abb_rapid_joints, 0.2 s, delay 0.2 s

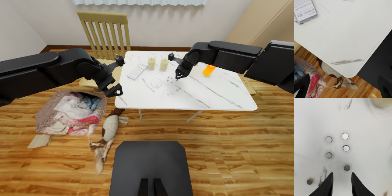R joints -68 36 87 -78 -71 16 65, 611 -162 47, 9 18 -98, 86 -50 -1, 25. L joints 63 -55 -80 118 71 7 -67, 484 171 121, 19 -28 -94, -82 -57 0, 99. Torso joints 120. Base. Camera 218 24 468, 50 0 -87, 0 -100 0
T_ROB_R: MoveAbsJ [-68.0,36.3,86.7,-78.5,-71.1,15.9,65.0], vmax, fine, tool0;
T_ROB_R: g_MoveTo 25.2;
T_ROB_L: MoveAbsJ [62.7,-54.6,-79.5,118.2,70.9,7.2,-67.0], vmax, fine, tool0;
T_ROB_L: g_MoveTo 98.9;
Set_torso [120.0];
Set_base [0.0,0.0,0.0];

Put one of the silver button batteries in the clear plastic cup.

T_ROB_R: MoveAbsJ [-67.2,36.4,86.7,-77.1,-69.8,17.0,62.8], vmax, fine, tool0;
T_ROB_R: g_MoveTo 26.3;
T_ROB_L: g_MoveTo 99.4;
